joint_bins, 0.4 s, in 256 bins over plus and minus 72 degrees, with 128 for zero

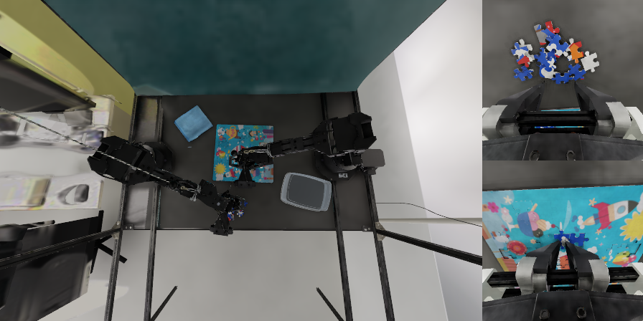R joints 3 28 5 0 57 -85, -21 -17 22, 0 -1 -100, 4 100 -1, 5. L joints -27 25 7 0 58 71, -195 66 33, -1 -1 -100, 12 99 -1, 51. Camera -156 -10 807, 20 2 -98, 0 -100 -2

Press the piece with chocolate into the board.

128 128 128 128 128 128 12 128 128 129 128 128 128 209
